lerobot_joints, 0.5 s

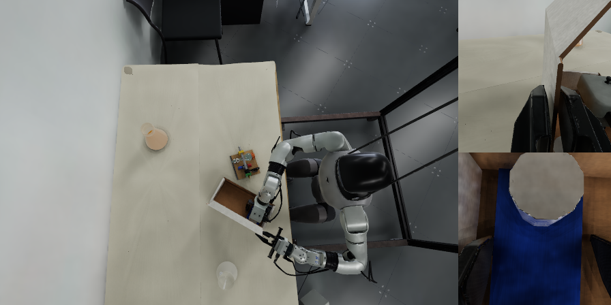R joints -73 -15 61 20 63 60 -3, 304 87 14, 29 48 -83, 86 -52 0, 69. L joints 5 55 -1 -21 -57 -2 -11, 311 161 144, 83 -56 -1, -56 -83 6, 8. Camera 417 89 1143, -2 -25 -97, -100 10 0
{"right_j1.pos": -73.3, "right_j2.pos": -14.7, "right_j3.pos": 61.0, "right_j4.pos": 20.3, "right_j5.pos": 62.9, "right_j6.pos": 59.6, "right_j7.pos": -3.5, "right_grip.pos": 83, "left_j1.pos": 5.4, "left_j2.pos": 55.4, "left_j3.pos": -1.3, "left_j4.pos": -20.7, "left_j5.pos": -56.5, "left_j6.pos": -2.0, "left_j7.pos": -11.4, "left_grip.pos": 10}

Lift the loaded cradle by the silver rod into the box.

{"right_j1.pos": -79.6, "right_j2.pos": -21.8, "right_j3.pos": 49.3, "right_j4.pos": 7.6, "right_j5.pos": 77.0, "right_j6.pos": 77.4, "right_j7.pos": -13.1, "right_grip.pos": 82, "left_j1.pos": 5.4, "left_j2.pos": 55.4, "left_j3.pos": -1.3, "left_j4.pos": -20.7, "left_j5.pos": -56.5, "left_j6.pos": -2.0, "left_j7.pos": -11.4, "left_grip.pos": 8}
